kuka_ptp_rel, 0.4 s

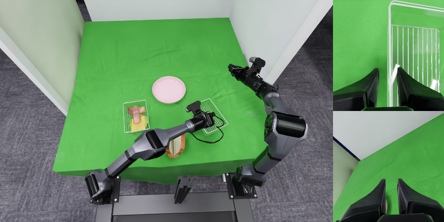R joints -17 100 -63 -71 -38 91, 499 -323 265, 90 35 -24, 16 -80 -57, 18. L joints -63 149 -131 26 64 -98, 325 -160 39, 44 -2 -90, 36 -91 20, 26. Camera -140 28 933, 52 -2 -86, -5 -100 -1

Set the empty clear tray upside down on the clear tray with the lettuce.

R: GRIP(17.9)
L: PTP_REL {A1 -0.01, A2 0.20, A3 -0.39, A4 -0.05, A5 0.18, A6 0.09}
L: GRIP(25.6)
